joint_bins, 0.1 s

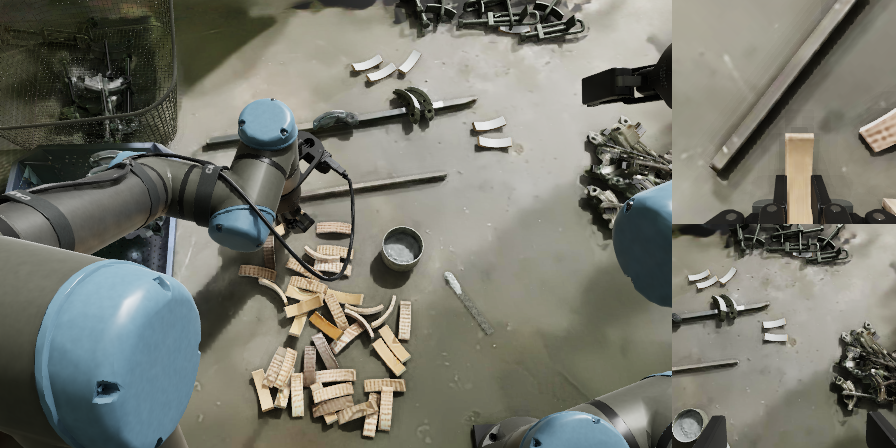R joints -73 -54 -111 -79 82 14, 372 -370 421, 48 -1 -88, 1 -100 2, 88. L joints -105 -106 -123 -41 91 28, 421 53 15, 1 -1 -100, -69 -73 0, 18. Camera -17 -29 950, 42 -1 -91, -4 -100 -1

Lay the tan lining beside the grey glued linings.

128 128 128 128 128 128 255 128 130 129 126 128 128 0
